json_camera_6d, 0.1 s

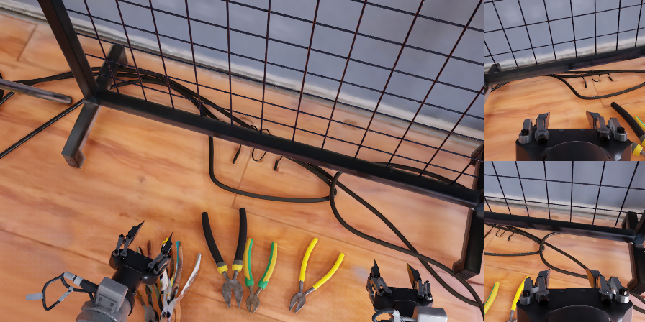R 264 185 1058, 5 -42 91, 100 8 -2, 56. L -163 133 1143, 26 -54 80, 91 41 -3, 56. Camera 1254, 0 -40 -92
{"right": {"position": [0.264, 0.185, 1.058], "rotation": [0.065, -0.906, -0.419, 0.996, 0.082, -0.021], "gripper": 0.056}, "left": {"position": [-0.163, 0.133, 1.143], "rotation": [0.311, -0.739, -0.597, 0.914, 0.406, -0.026], "gripper": 0.056}}

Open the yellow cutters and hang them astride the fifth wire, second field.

{"right": {"position": [0.242, 0.193, 1.078], "rotation": [0.154, -0.917, -0.367, 0.983, 0.179, -0.035], "gripper": 0.022}, "left": {"position": [-0.159, 0.128, 1.140], "rotation": [0.445, -0.642, -0.624, 0.843, 0.535, 0.050], "gripper": 0.032}}
